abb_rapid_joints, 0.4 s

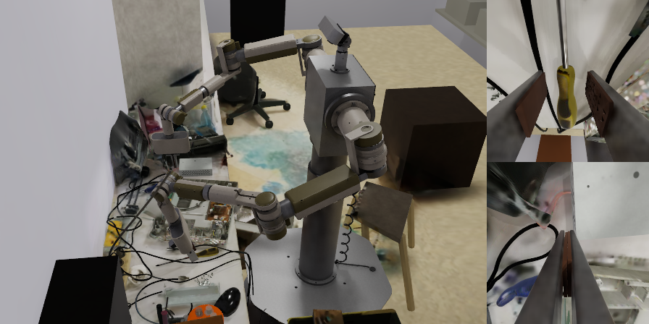R joints -13 85 -49 -104 -91 -41, 605 -237 70, -7 -18 -98, -99 10 5, 0. L joints 16 75 -49 -93 90 -42, 544 267 25, -30 -5 -95, 14 -99 1, 39. Camera 502 1559 1296, -9 -82 -56, -99 11 0
T_ROB_R: MoveAbsJ [-12.5,84.5,-48.6,-103.6,-91.0,-40.5], vmax, fine, tool0;
T_ROB_R: g_MoveTo 0.0;
T_ROB_L: MoveAbsJ [15.7,75.5,-49.0,-93.5,90.0,-42.1], vmax, fine, tool0;
T_ROB_L: g_MoveTo 39.2;

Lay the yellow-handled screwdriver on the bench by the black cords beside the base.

T_ROB_R: MoveAbsJ [-14.3,85.8,-45.3,-105.0,-89.2,-42.3], vmax, fine, tool0;
T_ROB_L: MoveAbsJ [13.5,74.1,-51.9,-94.9,91.8,-43.7], vmax, fine, tool0;
T_ROB_L: g_MoveTo 39.9;
